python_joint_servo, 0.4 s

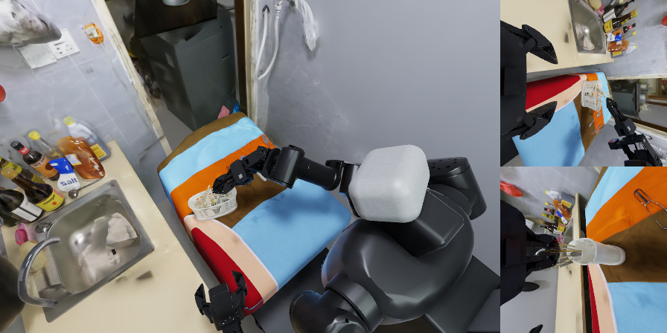R joints -42 0 42 -97 -168 -61 -49, 520 176 191, 30 74 -61, -95 28 -12, 6. L joints 57 7 50 -162 28 50 -33, 263 338 179, 77 -21 -60, -27 -96 -1, 92. Camera 84 341 1032, 44 -34 -83, -61 -79 0
right.servo_j([-0.732, -0.003, 0.736, -1.688, -2.933, -1.059, -0.851])
right.gripper.move(0.006)
left.servo_j([1.000, 0.128, 0.867, -2.824, 0.485, 0.869, -0.571])
left.gripper.move(0.092)

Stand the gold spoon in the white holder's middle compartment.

right.servo_j([-0.708, -0.002, 0.752, -1.610, -2.948, -0.984, -0.812])
right.gripper.move(0.000)
